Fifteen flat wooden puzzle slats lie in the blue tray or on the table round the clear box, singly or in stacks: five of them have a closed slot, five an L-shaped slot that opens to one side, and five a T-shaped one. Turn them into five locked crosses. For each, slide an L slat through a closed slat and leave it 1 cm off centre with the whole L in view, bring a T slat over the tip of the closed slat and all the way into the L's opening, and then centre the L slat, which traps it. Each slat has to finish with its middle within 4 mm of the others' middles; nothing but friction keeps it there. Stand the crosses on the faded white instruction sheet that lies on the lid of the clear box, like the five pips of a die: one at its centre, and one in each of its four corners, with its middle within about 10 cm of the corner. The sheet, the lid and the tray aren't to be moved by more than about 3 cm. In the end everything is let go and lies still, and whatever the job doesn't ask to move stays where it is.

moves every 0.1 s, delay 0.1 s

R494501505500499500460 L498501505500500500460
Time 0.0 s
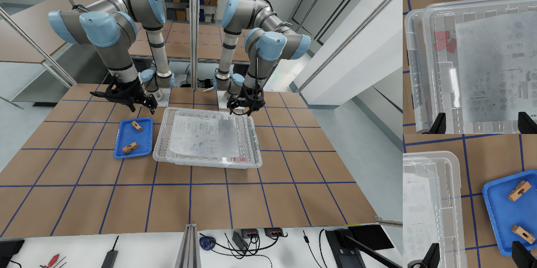C560 R441604338498600495401499510087 L559610345503600495401504511087

R487501509500499500460 L495503510500500500460
R470504522500495500460 L488507526501500500460
R454506533500493500490 L481511540
R438514545501487501467 L473516558501499501469
R426521554502482501481 L467520571501499501484
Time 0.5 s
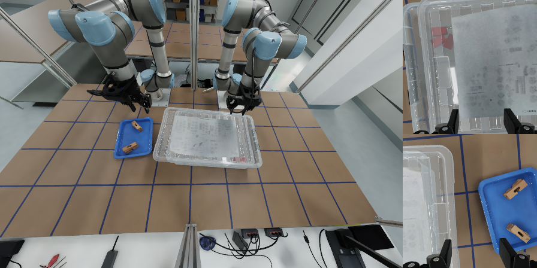C560 R434605343498600496400499507055 L556612350503600495401503511053

R420532559502477501495 L461523583502499501495
R417541561502474501495 L457526592502499501495
R419552560502471501500 L456527595502499501500
R422561559502469501500 L456527596502499501500
R429569554502469500500 L457527595502498502500
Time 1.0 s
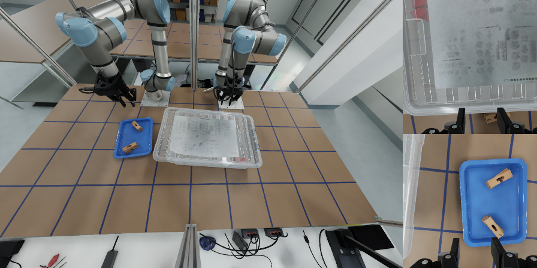C560 R410615360498600497401498483043 L545618375502600497400502510042

R435574550502469500500 L458526594502498502500
R442582544502469499500 L461525587
R447589541502469499500 L464523580
R455597535502471499500 L472518563
R461603531501472499500 L479514548
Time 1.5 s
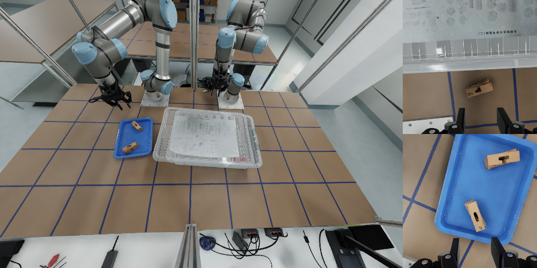C560 R391639374499600499412499452043 L532626402500600499400500508042

R470601524501476499500 L486509531
R477599519500480499500 L492505518
R485581513500485499500 L496503510
R491564509500490500500 L498501505
R496542505500494500500 L499500502
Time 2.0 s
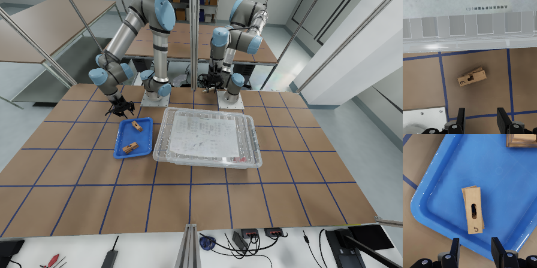C560 R382668381500600500426500433043 L528629411500600499400500508042

R498525503500497500500
R499513502
R499507501
R499503500
hold
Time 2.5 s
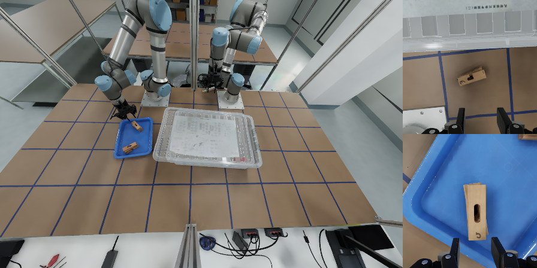C560 R381676382500600500429500430043 L528629411500600499400500508042

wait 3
L504506501501503500500
L509511502501507500500
L516527503501519500500
L522541503501530500500
L524561504500548500500
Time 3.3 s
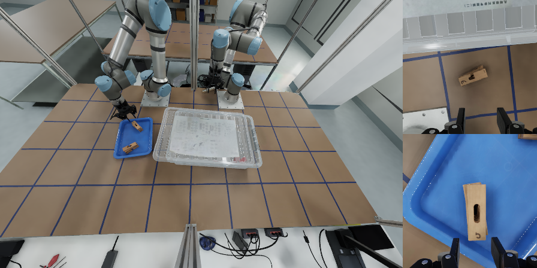C560 R381676382500600500429500430043 L529631412500600500401500514042

L524577504500562500500
L520589503500573500500
L516597503500580500500
L512594503500575500500
L509590503500568500500
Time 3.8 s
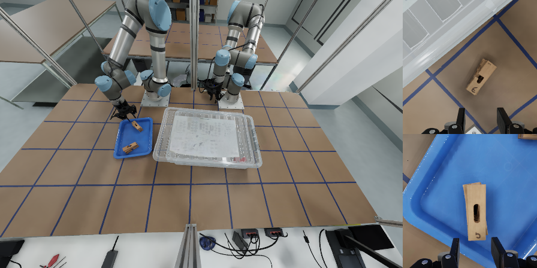C560 R381676382500600500429500430043 L536654413500600500429500570042

L506575503500553500500
L504560502500539500500
L503540502500524500500
L502525501500514500500
L501514501500507500500
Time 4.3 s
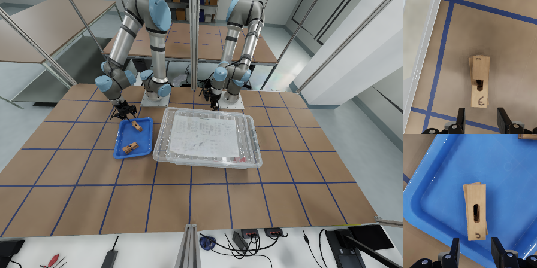C560 R381676382500600500429500430043 L537675413500600500474500597042

L501507501500503500500
L501504501
L501502501
hold
hold
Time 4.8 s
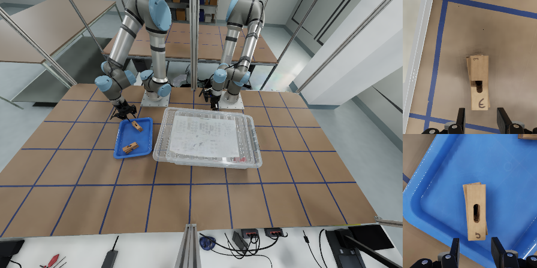C560 R381676382500600500429500430043 L537677413500600499478500598042

hold
R500504500 L500505500
R499508500 L500509500
R498518499 L500519500
R497527498 L499527501
R497530498 L499530501
R497530498 L499530501
R498525499 L500525501
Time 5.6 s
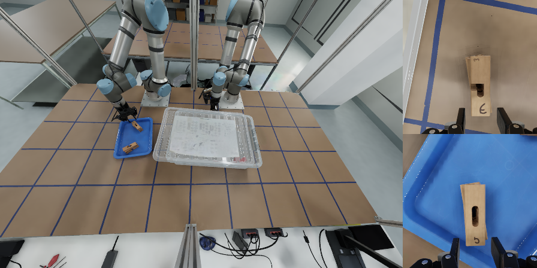C560 R380682381500600500429500430043 L537683413500600499478501598042

R499520500 L500520501
R500515500 L500514501
R500510500 L500510500
R500507500500500500492 L500507500501500500492
R500505501500500500492 L500504500501500500492
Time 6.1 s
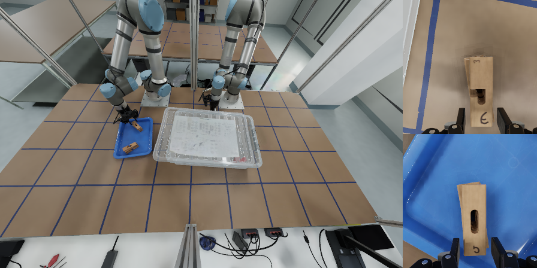C560 R380687381500600500429500430043 L537688413500600499478500598042

R501503501500500500490 L500503500501500500490
R501502501
hold
hold
hold
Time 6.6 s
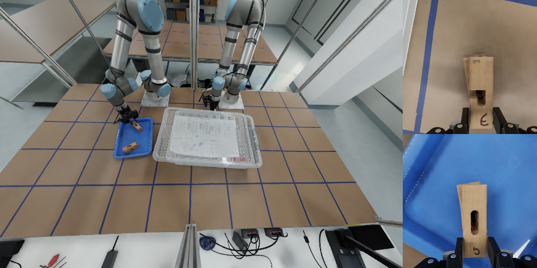C560 R380688381500600500429500430033 L537689413500600500478500598033

hold
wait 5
R500500500500500500467 L500500500500500500467
R500500500500500500467 L500500500500500500467
R500500500500500500467 L500500500500500500467
hold
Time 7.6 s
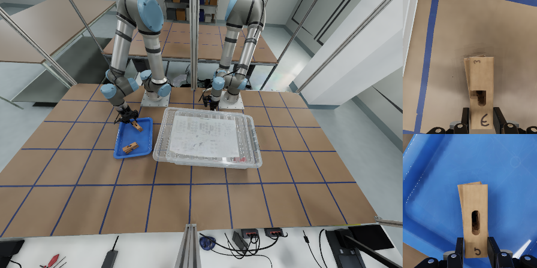C560 R380688381500600500429500430031 L537689413500600500478500598030

R500500500500500500471 L500500500500500500472
R500500500500500500471 L500500500500500500472
R500500500500500500471 L500500500500500500472
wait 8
R500496500 L500496500
R500492500 L500492500
R501479499 L500476500500499500490
R501466498500499499490 L500462500
R507446496501499496490 L498437499500494500490
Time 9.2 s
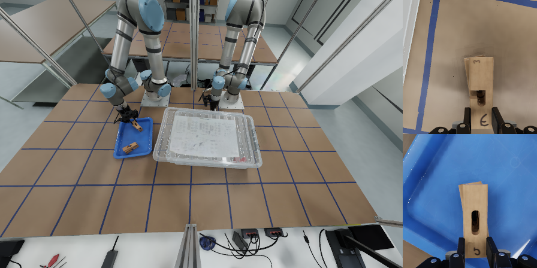C560 R380686381500600500429500430029 L537687413500600500478500598028

R513429494502498493490 L497417498500491500490
R523417490503498489490 L493401494500485500490
R532409486504497485490 L489391491500481500490
R546406482506497481490 L481389483500476500490
R557405478508497477490 L475390477500473500490
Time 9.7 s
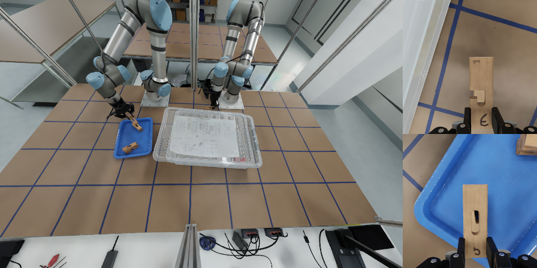C560 R385666379509600503430508429029 L536663411500600500467500594028

R568408475511497474490 L463399465500471500490
R576411473514498473490 L454408456500471500490
R581418473516498473490 L441424442500471499490
R584424474518499473490 L431437432500471499490
R589430474521500474490 L428454429500474499490
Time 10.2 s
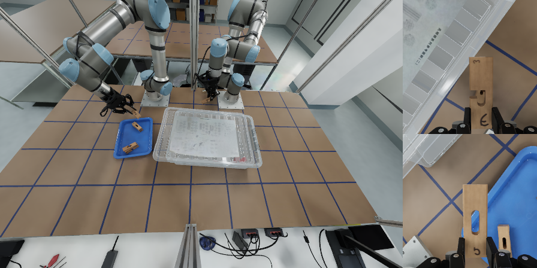C560 R405639371534593515438534429029 L524633399500600500441500581028

R593434475523500474490 L428468429500478500490
R599440476525501476490 L440481442500484500490
R603444478527501478490 L452490454500489500490
R605453483527502481490 L469495470500494500490
R605460487527502483490 L481498483500496500490
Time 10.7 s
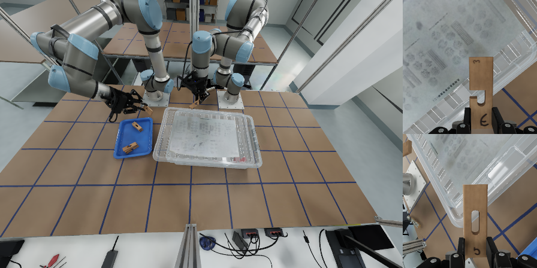C560 R433620363557575535451565442029 L505623380500600500425500567028

R608471496526502486490 L490499491
R610480503525502488490 L495500496
R602492511521502491490 L498500499
R594501517518501493490
R574506519513501496490
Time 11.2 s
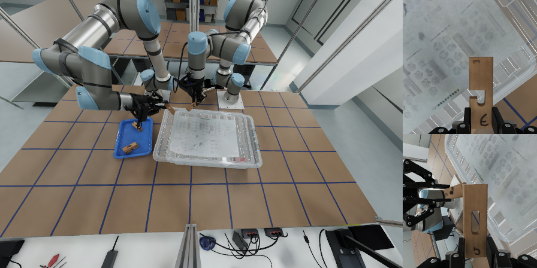C560 R465612362567554551461584462029 L502623377500600500424500565028

R557509518509501497490
R536508514506500499490
R522506509503500499490
R511504505
R505502502
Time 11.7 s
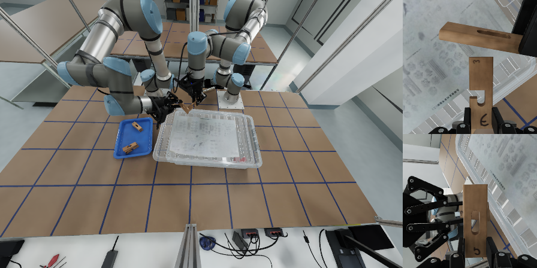C560 R481614367569547555463588470029 L502623377500600500424500565028

R502501501
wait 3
R501503500
R501505501
R502509501
R502513502500500499490
